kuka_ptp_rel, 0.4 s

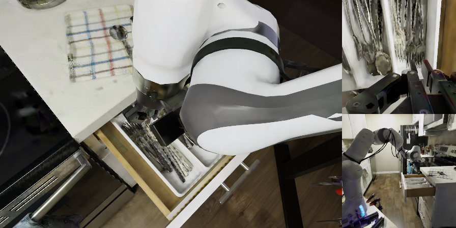R joints 2 40 -10 -89 7 139 42, 744 -80 -29, 17 -3 -98, 77 63 11, 13. Camera 685 143 429, 2 -45 -89, -100 -5 0

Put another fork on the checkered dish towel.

PTP_REL {A1 0.78, A2 3.60, A3 0.22, A4 1.01, A5 0.08, A6 2.53, A7 0.86}
GRIP(14.0)
